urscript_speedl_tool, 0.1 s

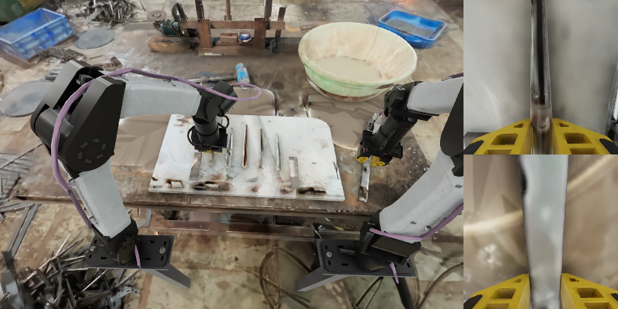R 393 593 383, 0 100 0, 92 0 -39, 22. L -78 575 421, 0 99 17, 100 1 -6, 14. Camera 607, -3 82 57, 100 3 0

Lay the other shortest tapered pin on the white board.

speedl(in_tool([0.000, 0.000, 0.000, 0.00, 0.00, 0.00]), a=5) # right
rq_move(255) # right
speedl(in_tool([0.000, 0.000, 0.000, 0.00, 0.00, 0.00]), a=5) # left
rq_move(155) # left
